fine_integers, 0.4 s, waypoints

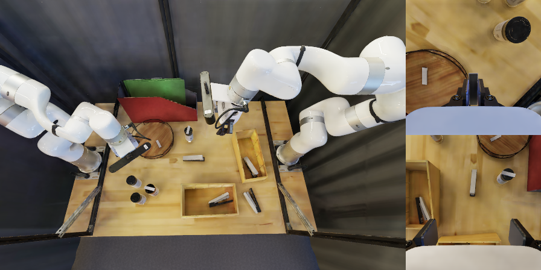R 10 -130 389, -3 28 -96, 100 4 -2, 89. L -18 262 178, -2 0 -100, -59 81 1, 12. Camera -328 -60 1002, 43 -1 -90, -4 -100 0
1020,-12997,38867,-20188,-20885,-2671,8880,-1765,26180,17819,9706,-29692,-116,1168

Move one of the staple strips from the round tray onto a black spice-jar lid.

1020,-12997,38867,-20188,-20885,-2671,8880,-11240,27197,17376,15782,-27164,40,0
